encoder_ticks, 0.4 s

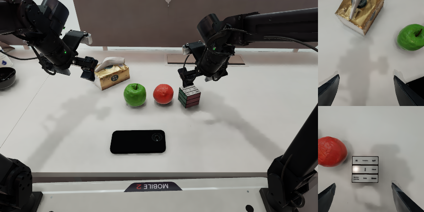R joints 26 90 70 -41 0 0, 354 -147 107, 40 18 -90, 41 -91 -1, 87. L joints -13 78 68 -50 2 7, 329 222 151, 44 -16 -89, -34 -94 0, 86. Camera -199 1 512, 73 -3 -68, -3 -100 2
2342,3076,2841,1584,2047,2046,87,1895,2941,2818,1476,2069,2124,86

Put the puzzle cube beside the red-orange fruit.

2313,2979,2851,1482,2039,2031,88,1895,2941,2818,1476,2069,2124,88
